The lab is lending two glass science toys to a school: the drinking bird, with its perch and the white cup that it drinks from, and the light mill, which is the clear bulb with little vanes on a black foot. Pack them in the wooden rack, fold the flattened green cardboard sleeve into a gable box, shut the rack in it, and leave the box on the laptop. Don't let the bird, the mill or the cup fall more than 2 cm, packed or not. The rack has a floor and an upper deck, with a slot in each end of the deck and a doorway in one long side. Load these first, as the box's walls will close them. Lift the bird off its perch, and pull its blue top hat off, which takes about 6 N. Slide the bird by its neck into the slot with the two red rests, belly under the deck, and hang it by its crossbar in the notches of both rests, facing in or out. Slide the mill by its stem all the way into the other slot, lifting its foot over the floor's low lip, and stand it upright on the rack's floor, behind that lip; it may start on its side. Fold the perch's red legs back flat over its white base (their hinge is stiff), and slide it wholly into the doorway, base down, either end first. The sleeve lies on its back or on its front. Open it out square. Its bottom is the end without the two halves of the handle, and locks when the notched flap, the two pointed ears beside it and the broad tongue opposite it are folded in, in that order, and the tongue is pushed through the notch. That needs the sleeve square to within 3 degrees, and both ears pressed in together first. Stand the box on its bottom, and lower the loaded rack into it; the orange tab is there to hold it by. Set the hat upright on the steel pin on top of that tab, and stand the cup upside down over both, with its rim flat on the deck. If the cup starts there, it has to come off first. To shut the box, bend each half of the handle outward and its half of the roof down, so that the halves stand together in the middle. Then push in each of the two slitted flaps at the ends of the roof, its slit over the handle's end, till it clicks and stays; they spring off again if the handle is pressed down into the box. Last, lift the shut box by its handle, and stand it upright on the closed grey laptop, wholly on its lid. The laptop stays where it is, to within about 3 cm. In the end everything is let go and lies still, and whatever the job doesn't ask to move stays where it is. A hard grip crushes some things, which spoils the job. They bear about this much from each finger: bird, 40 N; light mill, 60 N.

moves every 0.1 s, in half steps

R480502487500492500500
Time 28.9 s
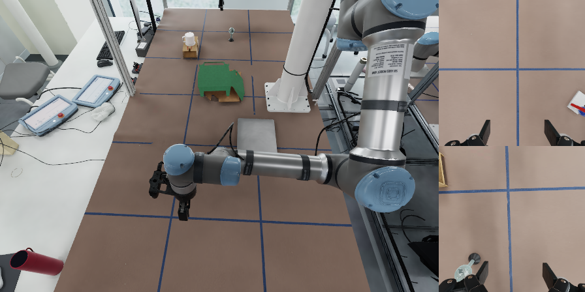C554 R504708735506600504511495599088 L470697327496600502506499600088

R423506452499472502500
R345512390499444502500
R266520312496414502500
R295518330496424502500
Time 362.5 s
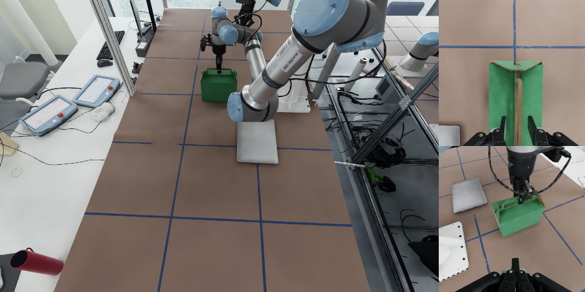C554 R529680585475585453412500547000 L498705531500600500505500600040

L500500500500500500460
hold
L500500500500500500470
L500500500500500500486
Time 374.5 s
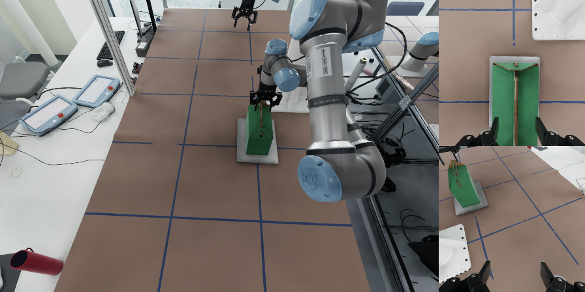C554 R529673585475585453412500548084 L549693440499600500600501494064

R499490502500500500505 L500462500
R499492502 L500464500498500499524
R499496502 L500466500498500499524
L500466500500500500524
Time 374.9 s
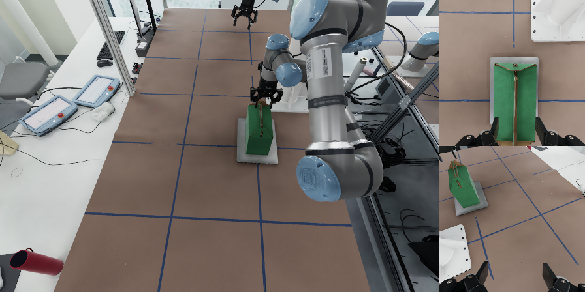C554 R529672585475585453412501548088 L549688441500600500600500494069

L500468500500500500524
L500470500500500500514
L498472499
L498474499
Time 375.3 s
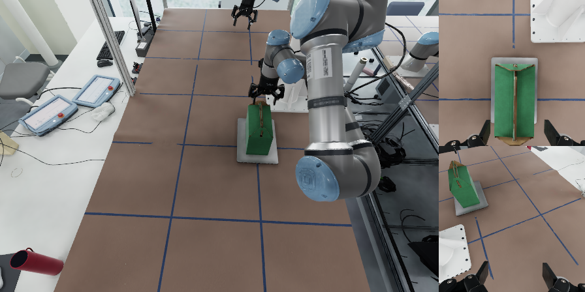C554 R529672585475585453412500548088 L549685441500600500600500494088

L498476499
L500478500
L500480500
L500482500
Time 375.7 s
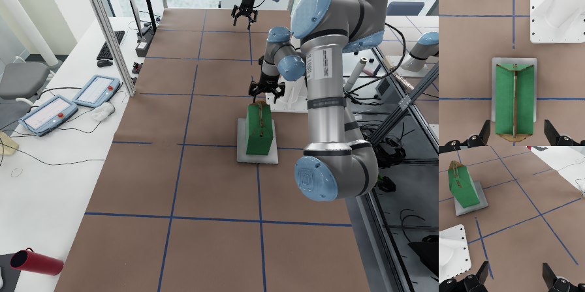C554 R529672585475585453412500548088 L549682440500600500600500494088

L500484500
L500486500
L500486500
L500488500
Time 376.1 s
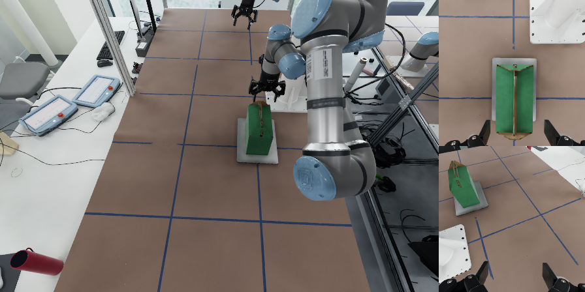C554 R529672585475585453412500548088 L549680440500600500600500494088

L500490500
L500490500
L500490500
L500490500
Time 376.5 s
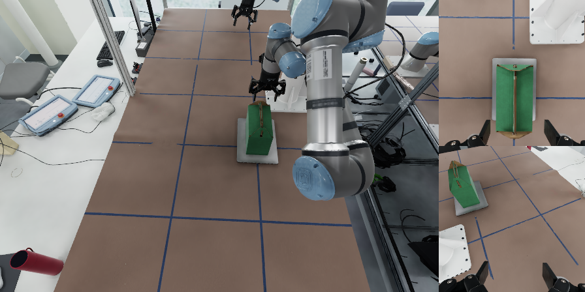C554 R529672585475585453412500548088 L549679441500600500600500494088

L500490500
L501492498
L501492498
L501492498
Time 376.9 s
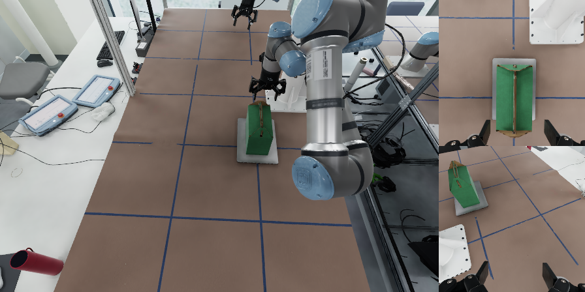C554 R529672585475585453412500548088 L549678440500600500600500494088

L500492500
L500492500
L500492500
L500494500
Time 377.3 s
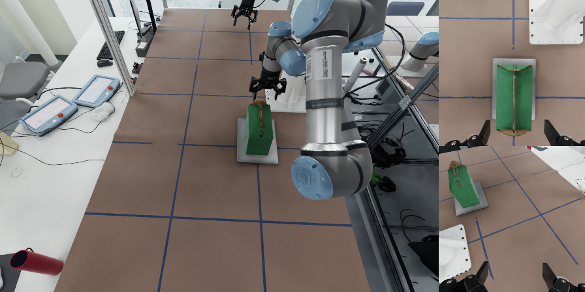C554 R529672585475585453412500548088 L549677440500600500600500494088

hold
hold
hold
hold
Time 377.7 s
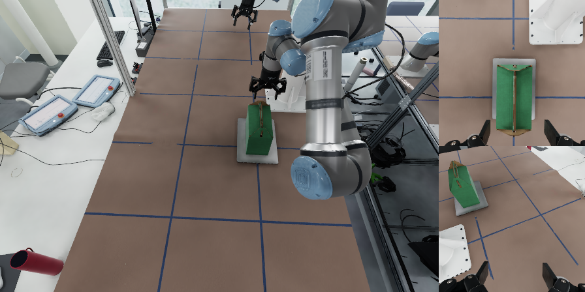C554 R529672585475585453412500548088 L549677440500600500600500494088

hold
hold
hold
hold
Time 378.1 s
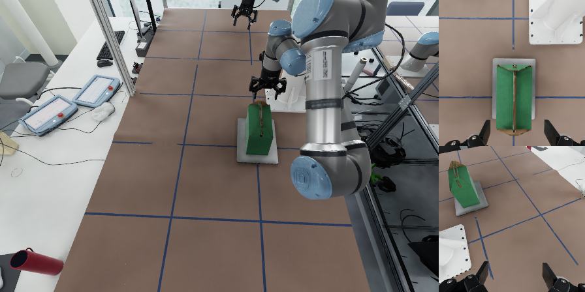C554 R529672585475585453412500548088 L549677440500600500600500494088

hold
hold
hold
hold
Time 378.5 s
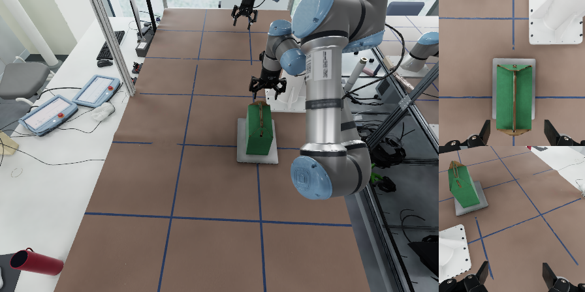C554 R529672585475585453412500548088 L549677440500600500600500494088

hold
hold
hold
hold
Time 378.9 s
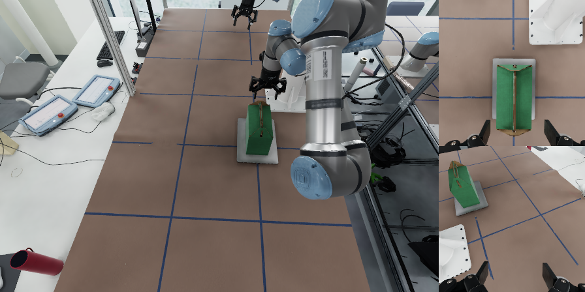C554 R529672585475585453412500548088 L549677441500600500600500494088

done
